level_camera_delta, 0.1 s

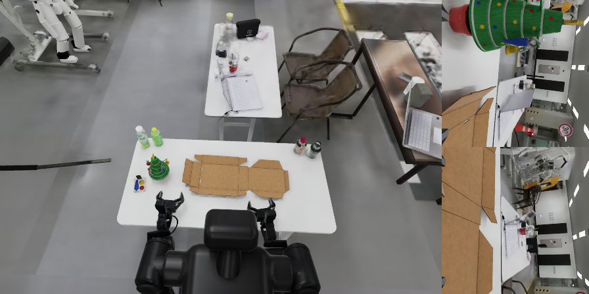R 223 1289 510, -16 12 98, 99 7 15, 107. L -248 1292 556, 10 11 99, 99 -10 -9, 107. Camera 1376, 1 84 55, 100 -1 0

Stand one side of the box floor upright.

R496498498498504505494
